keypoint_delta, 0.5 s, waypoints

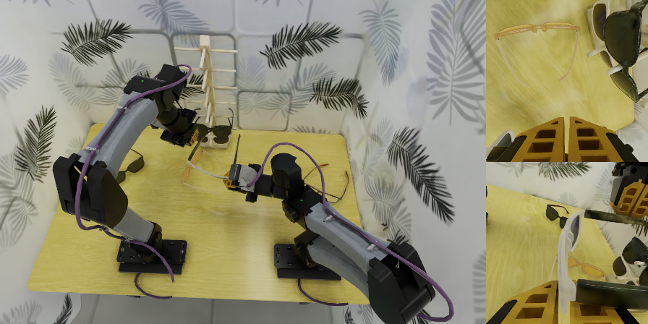R -45 689 361, -92 25 30, 21 -35 91, 5. L -152 665 480, 26 95 15, 41 -25 87, 0. Camera 871, 0 86 52, 100 0 0

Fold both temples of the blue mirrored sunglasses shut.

R499499500501495504499497496 L500501500498500499498500499
